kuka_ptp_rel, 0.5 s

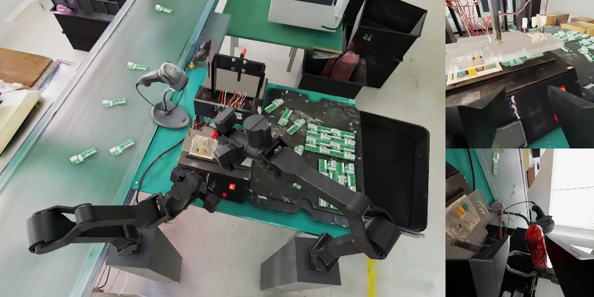R joints 50 85 68 -5 -5 -92, 297 56 273, 54 76 -37, 21 30 93, 41. L joints -60 65 13 28 -24 -10, 216 74 106, 77 -52 -37, -57 -82 0, 51. Camera -142 12 942, 50 2 -87, 8 -100 2

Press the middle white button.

R: PTP_REL {A1 0.48, A2 -9.12, A3 -0.34, A4 -8.82, A5 0.10, A6 7.34}
R: GRIP(44.1)
L: GRIP(50.6)
